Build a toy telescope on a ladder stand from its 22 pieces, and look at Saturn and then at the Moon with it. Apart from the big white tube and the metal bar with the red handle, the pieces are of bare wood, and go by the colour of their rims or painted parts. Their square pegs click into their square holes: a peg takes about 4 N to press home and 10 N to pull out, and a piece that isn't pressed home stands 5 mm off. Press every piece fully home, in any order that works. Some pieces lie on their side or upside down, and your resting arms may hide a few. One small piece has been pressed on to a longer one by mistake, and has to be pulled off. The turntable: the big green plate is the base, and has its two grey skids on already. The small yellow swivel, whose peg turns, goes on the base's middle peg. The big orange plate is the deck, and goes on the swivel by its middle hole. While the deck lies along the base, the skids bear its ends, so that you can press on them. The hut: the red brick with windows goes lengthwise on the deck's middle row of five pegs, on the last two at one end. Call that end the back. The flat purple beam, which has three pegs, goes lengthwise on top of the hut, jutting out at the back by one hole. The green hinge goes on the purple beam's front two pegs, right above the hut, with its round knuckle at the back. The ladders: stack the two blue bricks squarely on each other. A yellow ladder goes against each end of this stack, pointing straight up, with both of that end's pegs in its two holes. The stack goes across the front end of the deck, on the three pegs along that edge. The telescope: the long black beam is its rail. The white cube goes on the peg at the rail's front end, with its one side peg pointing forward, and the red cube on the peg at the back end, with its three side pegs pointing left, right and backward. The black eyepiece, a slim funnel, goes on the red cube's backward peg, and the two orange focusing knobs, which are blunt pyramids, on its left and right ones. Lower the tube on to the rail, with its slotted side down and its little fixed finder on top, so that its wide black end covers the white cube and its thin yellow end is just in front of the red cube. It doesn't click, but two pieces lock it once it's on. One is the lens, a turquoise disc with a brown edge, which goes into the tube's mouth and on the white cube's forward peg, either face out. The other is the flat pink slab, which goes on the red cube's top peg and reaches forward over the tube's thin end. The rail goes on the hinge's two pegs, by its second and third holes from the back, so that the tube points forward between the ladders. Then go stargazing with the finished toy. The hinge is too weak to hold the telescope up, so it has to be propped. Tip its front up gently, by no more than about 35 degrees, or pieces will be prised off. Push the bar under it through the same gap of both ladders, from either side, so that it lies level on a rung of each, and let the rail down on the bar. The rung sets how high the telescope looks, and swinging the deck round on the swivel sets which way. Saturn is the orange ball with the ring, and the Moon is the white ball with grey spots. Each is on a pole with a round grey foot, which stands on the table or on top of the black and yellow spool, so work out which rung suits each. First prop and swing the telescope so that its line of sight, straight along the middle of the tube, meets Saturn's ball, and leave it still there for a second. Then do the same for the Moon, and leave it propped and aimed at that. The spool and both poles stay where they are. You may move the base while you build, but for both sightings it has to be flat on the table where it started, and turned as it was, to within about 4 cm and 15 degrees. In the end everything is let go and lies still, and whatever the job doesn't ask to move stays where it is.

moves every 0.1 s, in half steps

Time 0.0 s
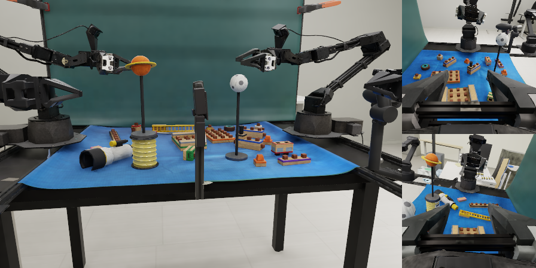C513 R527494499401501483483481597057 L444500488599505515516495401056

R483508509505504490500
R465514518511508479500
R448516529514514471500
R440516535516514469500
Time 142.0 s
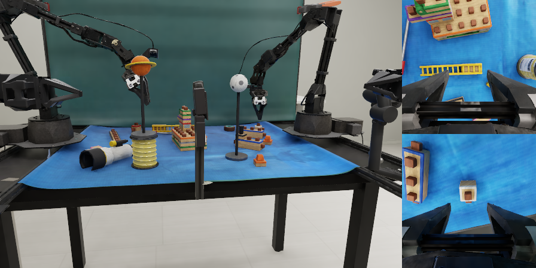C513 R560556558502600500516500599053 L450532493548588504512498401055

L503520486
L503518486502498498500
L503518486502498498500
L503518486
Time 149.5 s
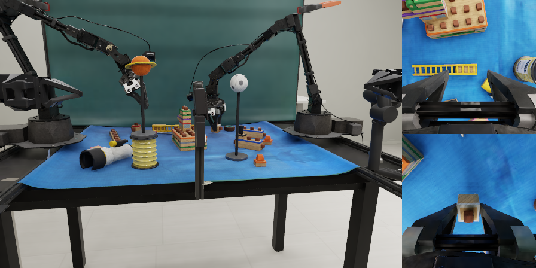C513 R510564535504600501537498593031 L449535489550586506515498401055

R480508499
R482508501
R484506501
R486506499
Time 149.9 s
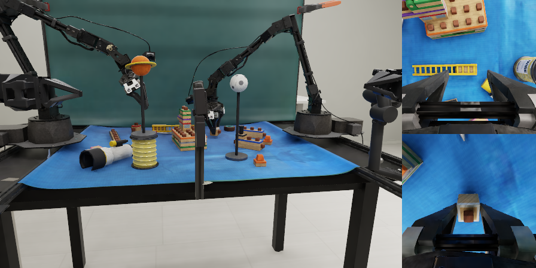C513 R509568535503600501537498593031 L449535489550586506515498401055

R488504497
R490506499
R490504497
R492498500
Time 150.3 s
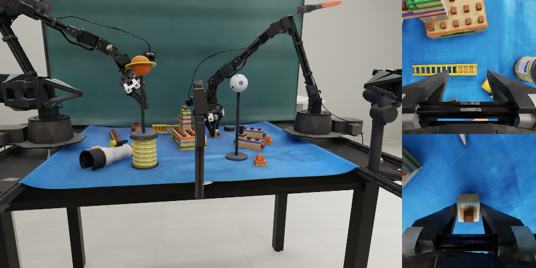C513 R508569535502600501538498593031 L449535489550586506515498401055

R494496498
R494496498
R494496498
R494496498
R494496498
R494496498
R494496498
hold
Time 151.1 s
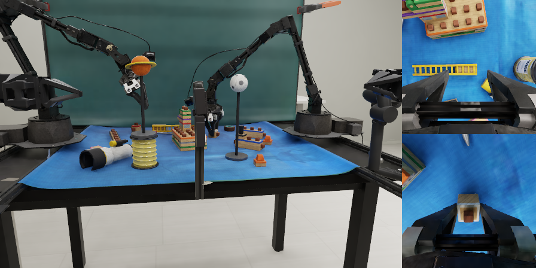C513 R508569534501600501537499593031 L449535489550586506515498401055

R500496504
R500498504
R500496504
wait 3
R498496504
R500498502
R500498502
R498498500502500500514
R498498500502500500513
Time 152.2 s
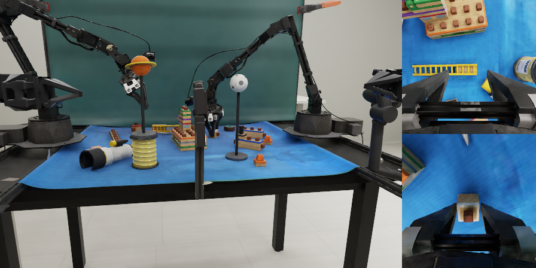C513 R508569534502600501538498593037 L449535489550586506515498401055

R498498500500500500509
hold
hold
hold
R498478502
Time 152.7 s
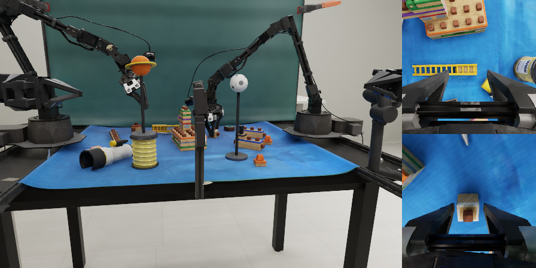C513 R508569534502600501538498593042 L449535489550586506515498401055

R498458502
R502436500500500502500
R506428498500498504500
R520424499501498510514 L516488507502502502500
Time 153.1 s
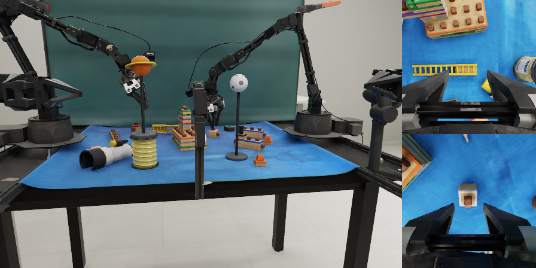C513 R508558534500600502537499593045 L450535489550586506514498401055

R532426498503498514514 L531476514502504504500
R534452500504498508508 L527478512502504504500
R544462498504498508500 L533476518502504504500
R554460497503496510500 L545472525504506506500
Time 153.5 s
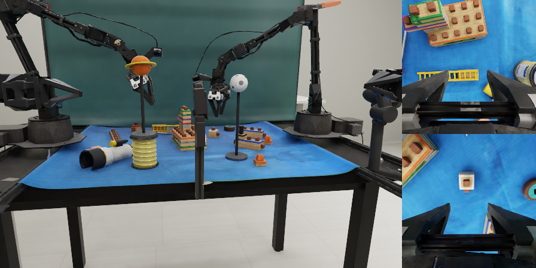C513 R514547533491600504536500593056 L456531491548588505511500401055

R556454497503496514500 L548468529504506508500
R562458495503496516500 L552470531504508508500
R570462494505496516500 L554476533502508508500
R566468494505498514500 L552478533502508506500
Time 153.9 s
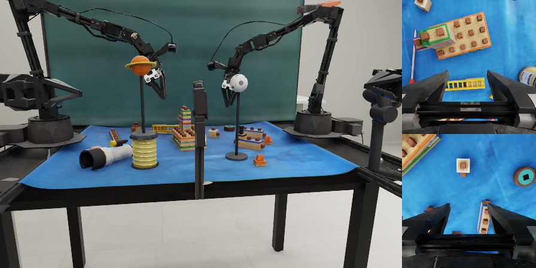C513 R524537532479598507534501594056 L465527496543590504505503400055

R571478492505498514500 L554482537502508506500
R575484492507496514500 L556486537502510506500
R569490492505496512500 L550488535502508506500
R571500492507496514500 L552492537502510506500
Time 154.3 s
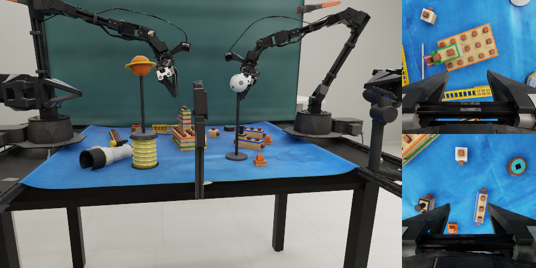C513 R536531531467594511532500595056 L475526502539592503498504400055

R577508488507498514500 L554496541502510506500
R567512490505498512500 L546498539500508504500
R565522490507496512500 L546502543500510506500
R569530490507496514500 L551506549500512506500
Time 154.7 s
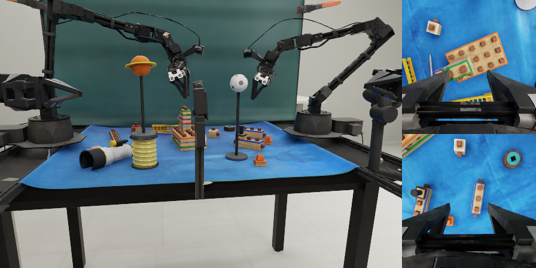C513 R548530529455588515530499596056 L484528508535594501490504401055

R550530493505498510500 L540502538500508504500
R528526496 L540508540500510504500
R510522499 L545512547500512504500
R504520500498500492500 L532506536498508502500
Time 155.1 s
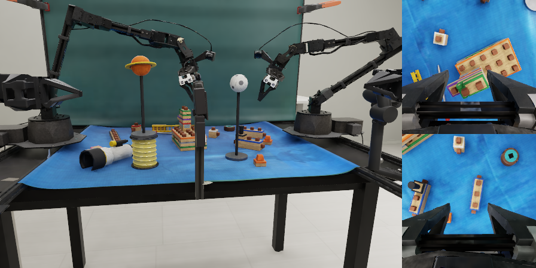C513 R553531528450585517529498596056 L492532515531595498483504402055

R502520500498500492500 L530510542498508502500
R502518500498500492500 L535516546498512502500
R502520500498500492500 L528510538498510500500
R500516500498500494500 L524516539498510500500
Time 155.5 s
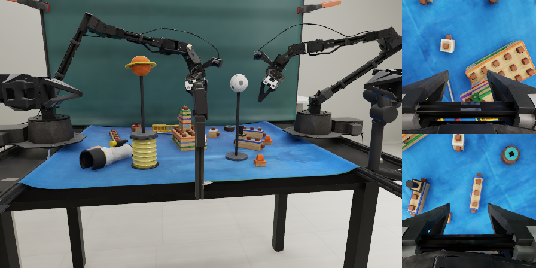C513 R553532528452586517529498596056 L497538521528596495476502403055

R500510500 L530522544498512500500
R500506498 L524518539498510500500
L518524539498508500500
L518526537498510500500
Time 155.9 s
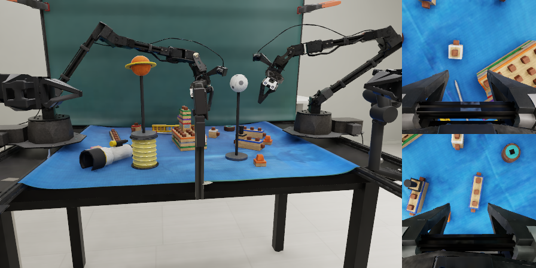C513 R553533528453587517530498596056 L502546528526596492469500405055

L516530533498510500500
L511514527500506498500
L509506519
L509502513500504496500
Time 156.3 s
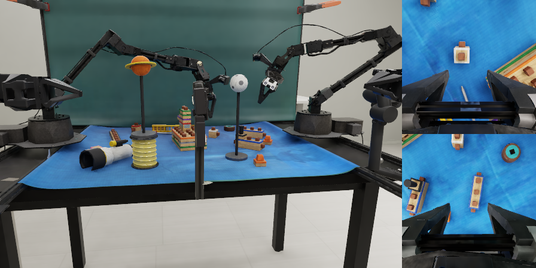C513 R553533528453587516529498596056 L503553531524597490465499406055

L509500511500504496500
L507498510
L505492510
L505490512500500494500
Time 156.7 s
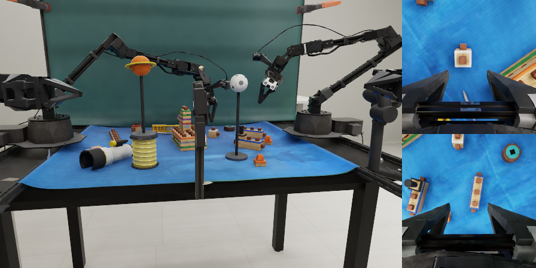C513 R553533528453587516529498596056 L504557532523597489463498407055

L505490510
L505488510
L505488510500502496500
L503482510
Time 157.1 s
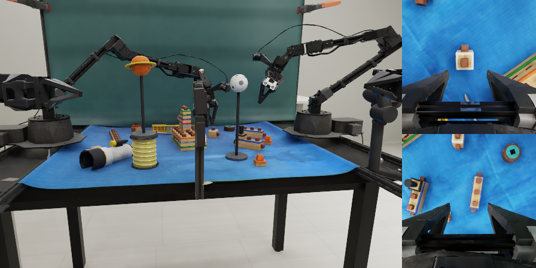C513 R553533528453587516529498596056 L505560533523597489462498407055

L502478508
L502476504
L502474506
L502474506
L502474506
L502476506
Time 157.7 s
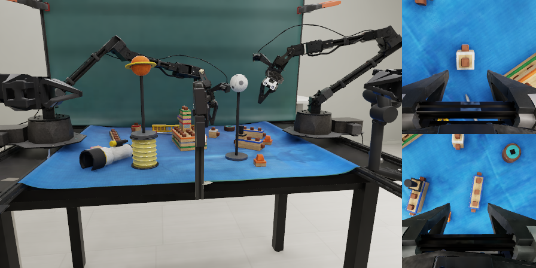C513 R553533528453587516529498596056 L505560533523597488462498407055

L502476504
L504478502
L504478500
L502484500
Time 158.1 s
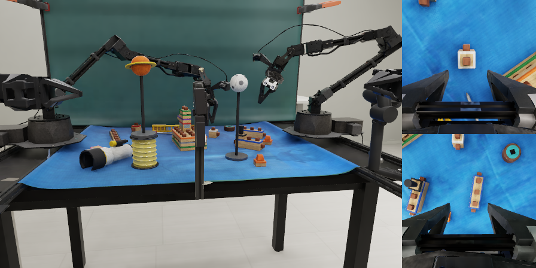C513 R553533528453587516529498596056 L505558533524596489462499407055

L502490500
hold
hold
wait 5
L506520498500500500496
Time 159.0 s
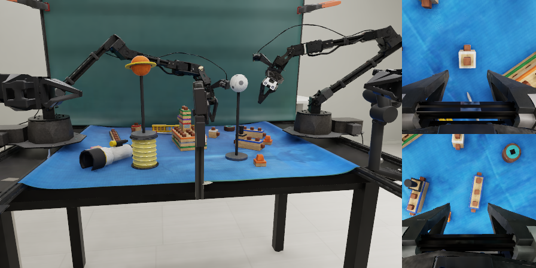C513 R553533528453587516529498596056 L505557534525596489462499407055

L512538497502498498500
L512540495
L507554490
L505560486498502506500
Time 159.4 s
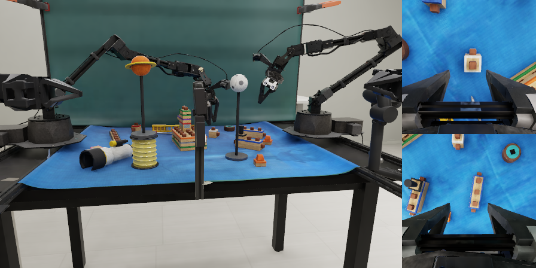C513 R553533528453587516529498596056 L508558535529595492464503407052

L503564486498502508500
L501556484498502508500
L503550482498502506500
L505546484498502506500
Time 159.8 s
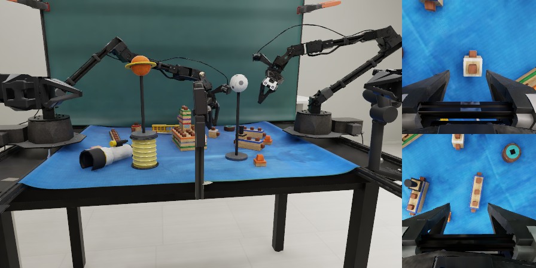C513 R553533528453587516529498596056 L508562535528596492464503407052

L503550484498502506500
L505548484498502506500
L505546484
L505540486
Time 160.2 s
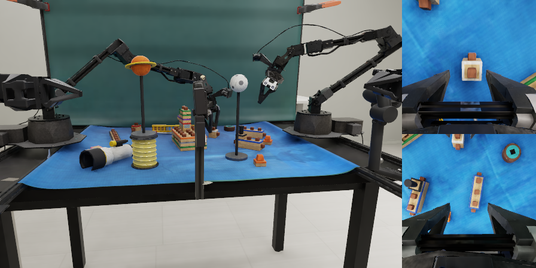C513 R553533528453587516529498596056 L508566534527596491464502407052

L503534486
L503530488
L503528488
L501530488
L501530488
